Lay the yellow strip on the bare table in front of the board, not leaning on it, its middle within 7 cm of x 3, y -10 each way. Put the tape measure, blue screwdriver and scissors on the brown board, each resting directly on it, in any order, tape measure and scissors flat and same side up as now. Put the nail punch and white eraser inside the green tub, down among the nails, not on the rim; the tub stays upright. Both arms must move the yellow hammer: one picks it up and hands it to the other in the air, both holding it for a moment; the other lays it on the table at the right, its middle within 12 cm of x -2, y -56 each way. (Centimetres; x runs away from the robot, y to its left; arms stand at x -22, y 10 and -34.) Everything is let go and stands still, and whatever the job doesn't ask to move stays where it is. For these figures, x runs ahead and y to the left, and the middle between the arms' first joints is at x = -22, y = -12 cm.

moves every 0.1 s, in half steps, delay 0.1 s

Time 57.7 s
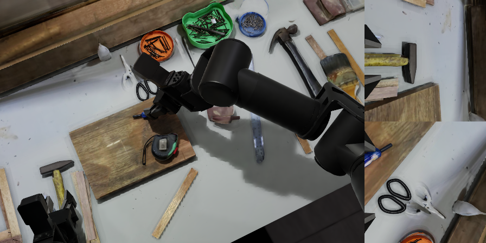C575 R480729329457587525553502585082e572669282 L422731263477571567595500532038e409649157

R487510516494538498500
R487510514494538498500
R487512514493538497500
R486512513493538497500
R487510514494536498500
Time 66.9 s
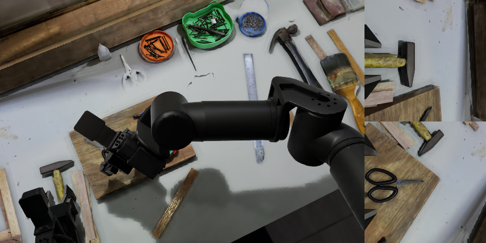C575 R459719289457589518544503590053e561659288 L420736267477571567595500532038e410654160

R549476486502460505491 L501516498
R551476487502460505500 L501512498
R551476487504462506500 L501512498
R552476485504462506500 L500506500500500500471
R553476483502460505500 L501504498500500500471
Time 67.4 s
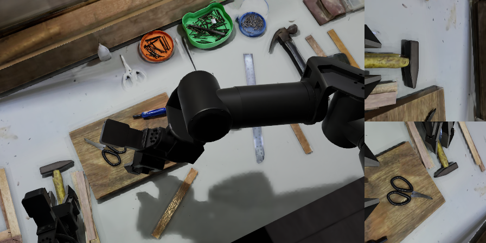C575 R471713285448586502509504600045e576652294 L420739267477571567595500532030e411655160

R554476486503460503500 L501502498500500500480
R553478488505462504500 L503502499500500500485
R549480486504464506500 L503502499500500500485
R542482488502468505500 L503502499500500500485
R533486490501476503500
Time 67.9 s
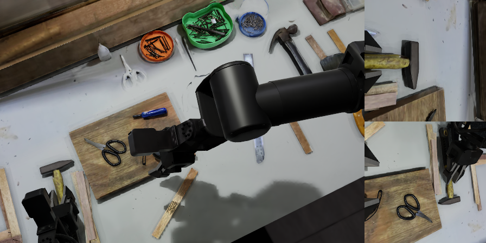C575 R483707281447583485475502597045e589643296 L420739267477570567595501532025e411655160

R527488494502482501500
R522490494502484501500
R519492495501486503500
R515494496501488503500e519498495
R514496497502490501500
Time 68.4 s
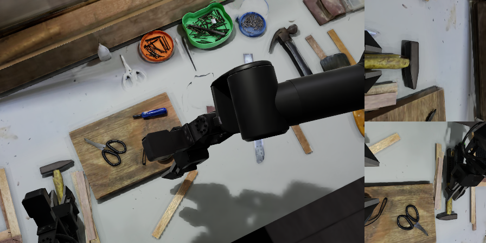C575 R488705279448582478462500592045e595638296 L420739267477570567595501532025e411656160

R511496496500494500500
R511496496499494502500
R511494496501492503500
R512496498502494501500
R504498500
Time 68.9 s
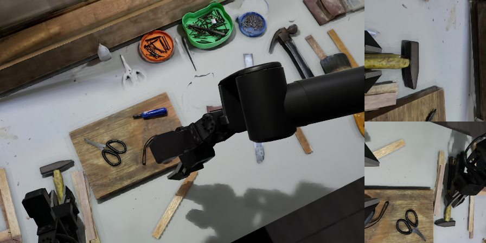C575 R491704278449582475456500590045e598638296 L420739267477570567595501532025e411655160

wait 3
L501496498
L501490498
L500472500500504500490
L498454504500508500490
L496434509502518501490
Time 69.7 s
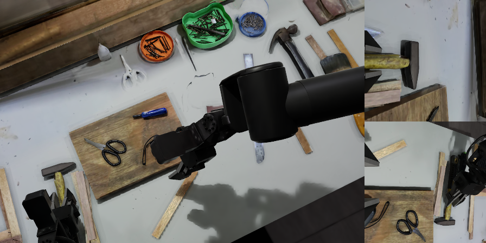C575 R491704278449582475456500590045e599637296 L422736265480572566596500529025e410652159

L494426513504526502490
L503432512506532502490
L516442513506536502490
L536458513503538503490
L548468514503538503490
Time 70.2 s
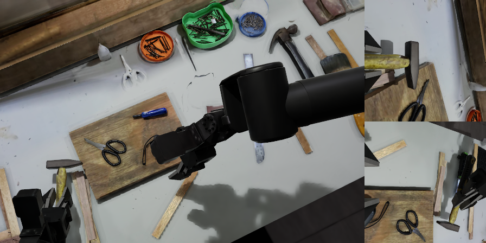C575 R491704278449582475456500590045e599637296 L427724266500572570600500500025e406643157

L558474516504538502490
L559478514502538501490
L561478515502538501490
L561478515504538502490
L563478516504538500490
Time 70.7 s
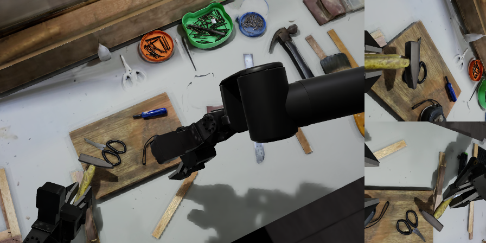C575 R491704278449582475456500590045e599637296 L443721268524572565594500465025e406643160

L564480514503538499490
L561480515502538501490
L561478515504538502490
L563478516504538500490e508530527
L564480514503538499490e510532533
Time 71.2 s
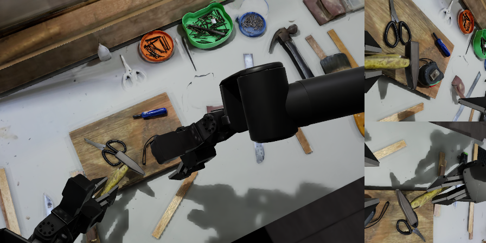C575 R491704278449582475456500590045e599637296 L459718270546572552575499434025e406648167

L559480514503534499490
L546482513504530502490
L537484511504524502490
L528488510502518501490
L524488510502516501490
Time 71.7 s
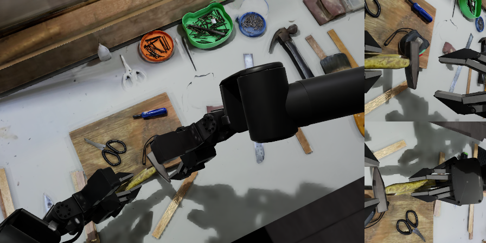C575 R491704278449582475456500590045e599637296 L472716271558571539557499418025e408653174

L518490508502512501490
L514490508502510501490
L512492507502508501490
L509490508504506500490
L508492506503508499490
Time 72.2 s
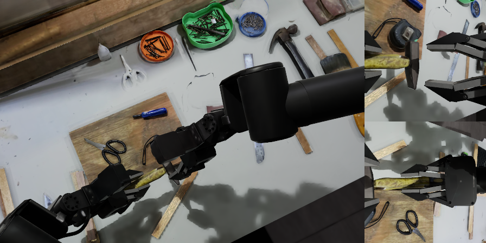C575 R491704278449582475456500590045e599637296 L476715271561571534549499413025e409655178

L510492507502508501490
L509490508502506501490
L506490507
L499492506
L498494506
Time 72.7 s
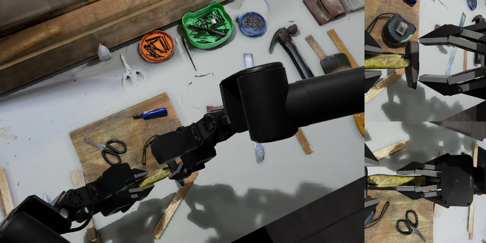C575 R491704278449582475456500590045e599637296 L478715271563571531545499411025e409655180

L498494506
L498494506
L498496506
L498496504
hold
hold
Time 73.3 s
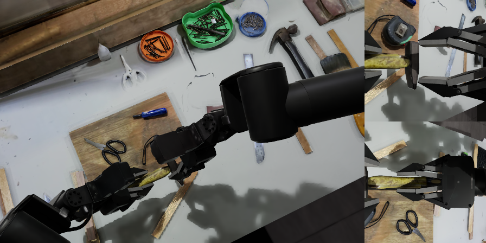C575 R491704278449582475456500590045e598638296 L478714272563571532545500411025e409655180

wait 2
R493512497
R486524492
R483534488
R485534489
R486528492
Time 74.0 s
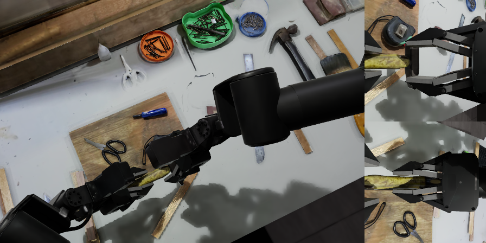C575 R487709277448582475456499590045e595640296 L478714272563571532545500411025e409655180

R490524493
R493518497
R495516496
R494514498
R495514496
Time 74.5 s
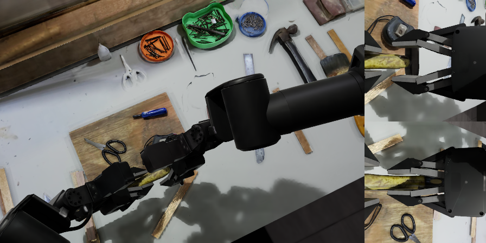C575 R485713276448582475456499590045e592643296 L478714272563571532545500411025e409655180

R494514498
R495514496
R496512498
R498508499498500499460
R500504500498500499460
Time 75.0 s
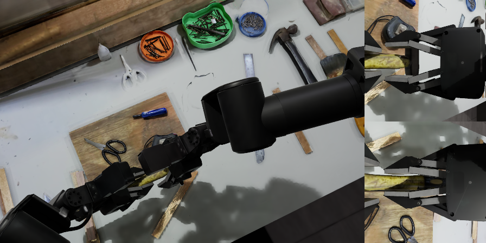C575 R484715275448582475456500590033e591644296 L478714272563571532545500411025e409655180

R501502498500500500468
R502502501500500500476
R502502501500500500476
R502502501500500500476
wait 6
L500502500500500500524
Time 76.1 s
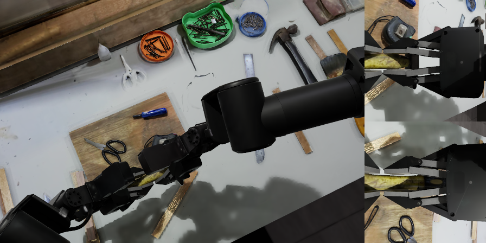C575 R484715275448582474455500589025e591644296 L478714272563571532545500411025e409655180

L500502500500500500524
L498502499500500500520
R494494499 L498504499500500500506
R494494499 L498504499
R496494500 L496504498
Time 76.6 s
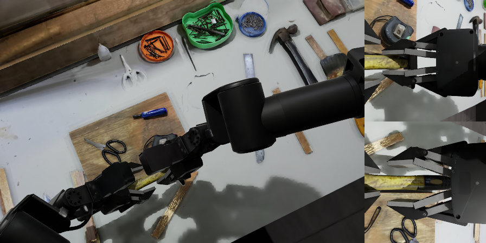C575 R485716275449582474455500589025e591644295 L478713272563570532545500411048e409655180

R497496501 L499504497
hold
R506498502 L499498497
R515500506 L496492498
R534502517 L491476496
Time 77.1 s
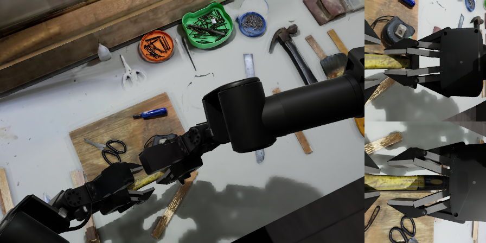C575 R485715276448582474455500590025e594643295 L478714272563571532545500411048e408654179

R551506524 L487464494
R564508523 L483452495
R568510518 L483448495
R571510511 L482450497
R574512505 L485456496
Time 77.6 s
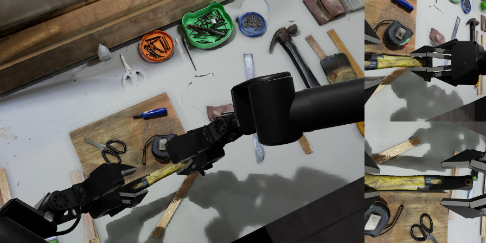C575 R500716282448582475455499590025e607639291 L474704270563571531545499411048e406650177

R575512502 L490468498
R575512502 L494478499
R575514502 L498488499
R575514502e557488459 L500494500
R577514503
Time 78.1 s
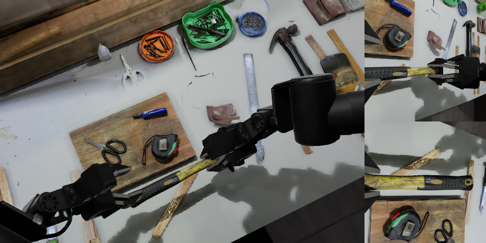C575 R518719283448582475455499589025e621634284 L473699269563571532545500411048e405647175

R575512504
R575512504
R575514502
R576514504500502496490
R576514504
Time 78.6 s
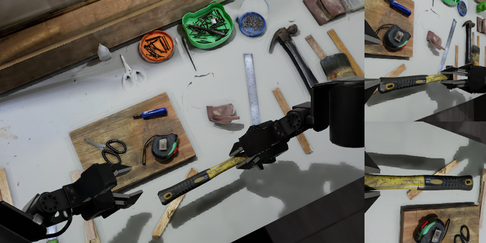C575 R536720285448582475455499589025e633629274 L473699269563571532545500411048e405647175

R576514504
R579514503
R579514503
R578514505
R578514505
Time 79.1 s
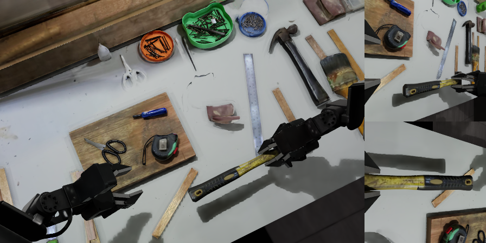C575 R554722287449582475455499589025e639623266 L473699269563571532545500411048e405647175

R579514503
R577516503
R577516503
R579514503
R581514504
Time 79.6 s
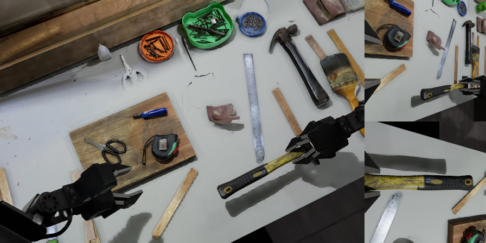C575 R572725288448582475455499589025e643619261 L473699269563571532545500411048e405647175

R579514503
R579514503
R579514503
R579514503
R579514503e498494506
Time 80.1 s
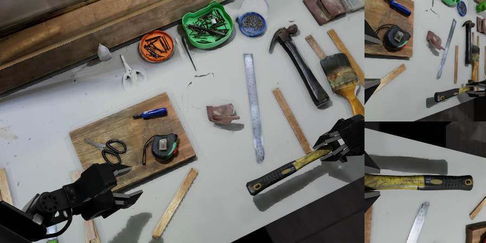C575 R589727290448582475455499589025e643617259 L473699269563571532545500411048e405647175

R579514503e497496507
R550510500
R538520497
R533524499499500497490
R534524497
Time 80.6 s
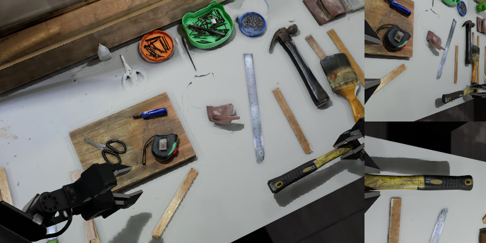C575 R602730292449583475455499589025e643619261 L473699269563571532545500411048e405647175

R519524497
R509528495
R507528494
R509522495
R509518495
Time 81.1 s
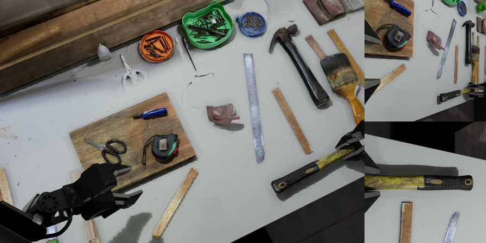C575 R604736292450583475456500590025e641623263 L473699269563571532545500411048e405647175

R507514494
R505514493
R504514495
R504516495
R504512495
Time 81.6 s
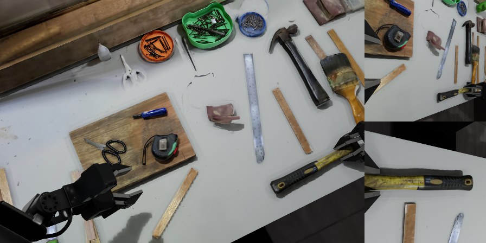C575 R604739292450583475456500590025e640625264 L473699269563571532545500411048e405647175

R505506493500500500520
R507504494500500500520
R507504494499500497518
R507504494499500497505
R507504494
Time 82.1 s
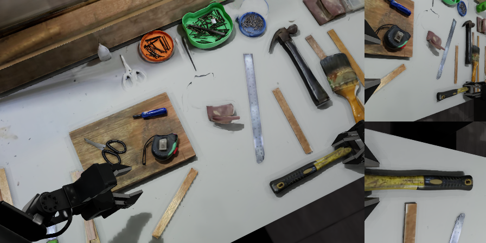C575 R604739292449583476455499590044e640626265 L473699269563571532545500411048e405647175

R506502496
R503502497
hold
hold
R501482498
R501464498
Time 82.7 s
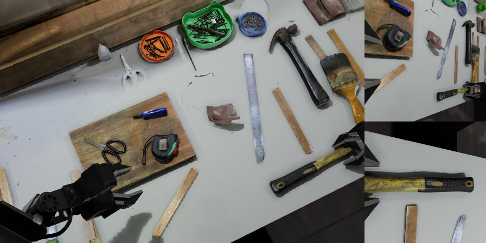C575 R605739291450583475455500589044e641623263 L473699269563571532545500411048e405647175

R500432504
R495412507
R496422509
R495442507
R496470505
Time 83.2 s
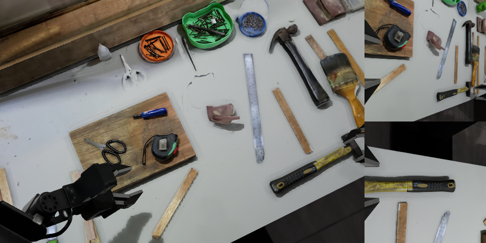C575 R605722291450583475455500589044e644614257 L473699269563571532545500411048e405647175

R496490505
R497498503
R497498503
R497498503
R497498503
R498498504
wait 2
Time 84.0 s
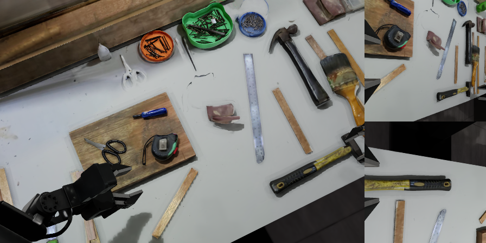C575 R605721291450583475455500590044e645612256 L473699269563571532545500411048e405647175

hold
hold
hold
hold
hold
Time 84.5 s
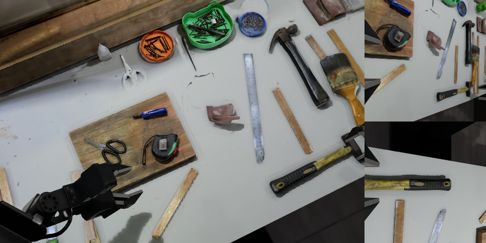C575 R605721291450583475455500590044e645612256 L473699269563571532545500411048e405647175

hold
hold
hold
hold
hold
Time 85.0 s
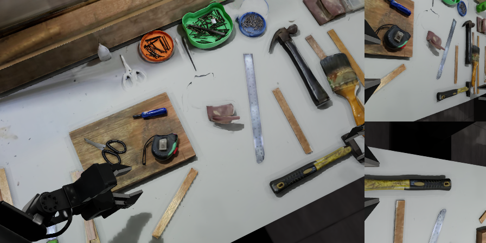C575 R605721291450583475455500590044e645612256 L473699269563571532545500411048e405647175

done
